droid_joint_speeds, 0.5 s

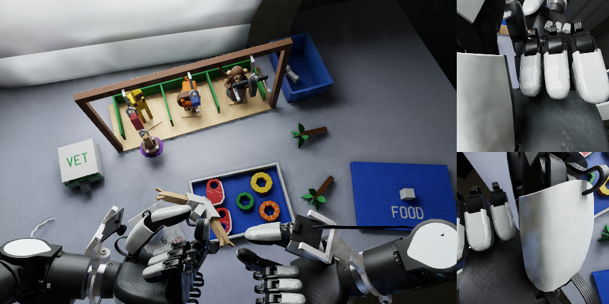R joints -48 -49 32 -108 21 -135, 268 -9 160, 71 71 -5, 51 -45 73, 21, tips 23 96 79, 27 53 85, 23 74 8, 41 72 -2, 58 70 -13. L joints 60 -62 67 73 -73 159, 315 57 189, 69 -72 -1, -70 -67 -24, 14, tips 35 -91 67, 36 -55 75, 15 -76 6, 30 -74 -6, 46 -72 -18. Camera 225 27 636, 36 -7 -93, -20 -98 0

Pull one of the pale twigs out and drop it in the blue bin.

[0.02, 0.00, -0.06, -0.24, -0.05, 0.15, 0.72, 0.000, 0.000, 0.000, 0.000, 0.000, 0.000, 0.000, 0.000, 0.000, 0.000, 0.000, 0.000, 0.000, 0.000, 0.000, 0.00, 0.00, 0.00, 0.00, 0.00, 0.00, 1.00, 0.000, 0.000, 0.000, 0.000, 0.000, 0.000, 0.000, 0.000, 0.000, 0.000, 0.000, 0.000, 0.000, 0.000, 0.000]
